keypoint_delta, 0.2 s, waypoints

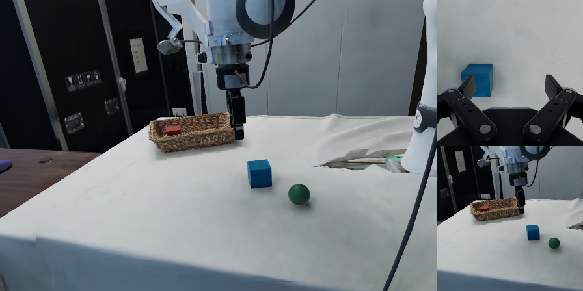R 24 239 658, 0 100 0, -7 0 100, 87. Camera 350, -3 38 93, 100 9 0

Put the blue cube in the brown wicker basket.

R508501488499500494500501503
